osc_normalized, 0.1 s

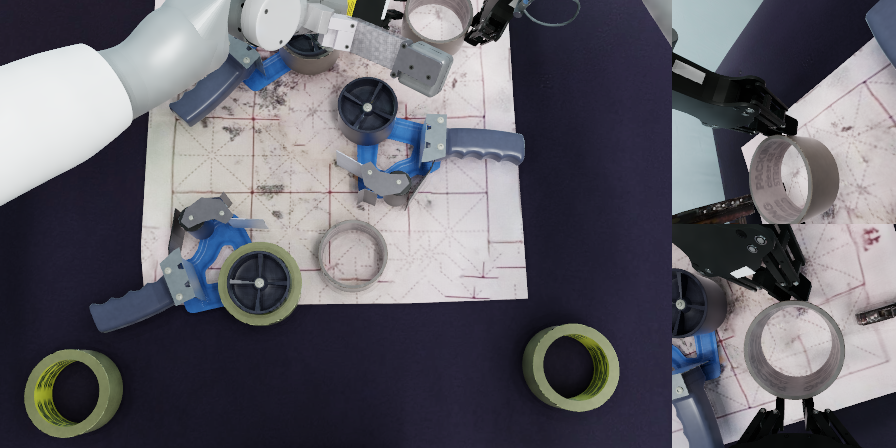R 568 -158 80, -1 28 -96, 93 -36 -11, 16. L 600 -60 79, 41 -59 -69, -71 27 -65, 14. Camera 165 2 828, 20 2 -98, 1 -100 -1

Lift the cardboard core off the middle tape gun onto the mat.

[0.000, 0.002, -0.080, 0.000, 0.000, 0.000, 0.59, -0.001, 0.002, -0.080, 0.000, 0.000, 0.000, 0.59]
